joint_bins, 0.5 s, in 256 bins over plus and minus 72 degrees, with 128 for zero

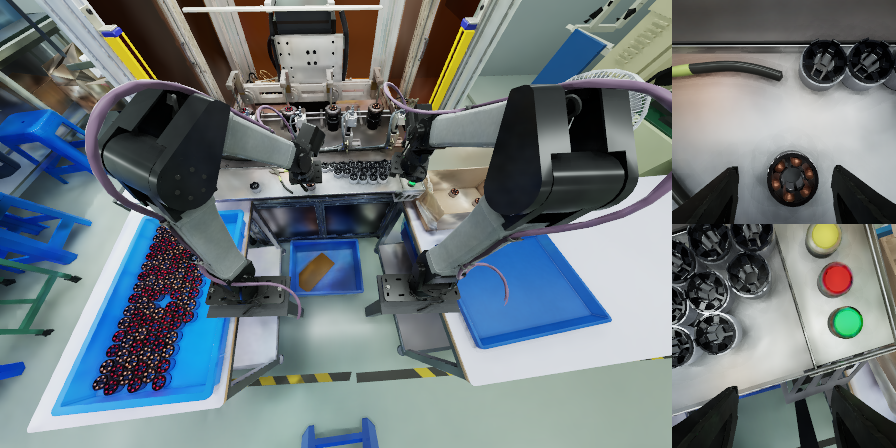R joints 2 94 56 -30 7 15, 357 -237 82, 36 -10 -93, -24 -97 1, 52. L joints -28 103 54 -11 -16 -26, 380 88 57, 55 3 -83, 5 -100 0, 51. Camera -87 0 565, 47 -1 -88, -2 -100 1

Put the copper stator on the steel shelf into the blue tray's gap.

128 128 127 129 129 128 147 128 128 128 128 128 128 147
